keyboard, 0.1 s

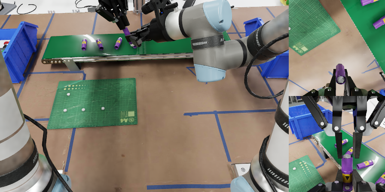R -49 429 623, -73 50 46, 53 0 85, 18. L -70 393 637, 42 87 -26, 53 0 85, 19. Camera 631, 0 76 65, 100 1 0

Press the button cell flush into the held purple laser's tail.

R> x17 L> a2 r1 w1 z6
